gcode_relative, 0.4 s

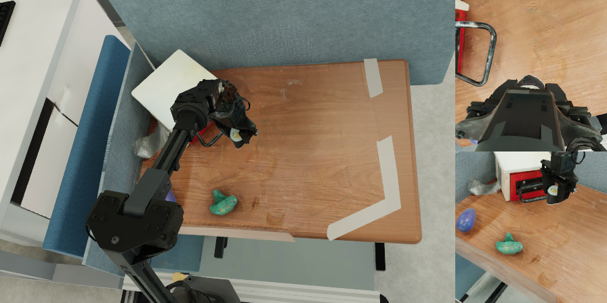R 344 -36 100, 0 1 -100, -26 -96 -1, 31. Camera 15 -248 765, 38 30 -87, 17 -95 -25

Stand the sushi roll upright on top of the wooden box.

G91 G1 X22.6 Y39.1 Z11.7 A0.0 B0.0 C-5.7 S17.8
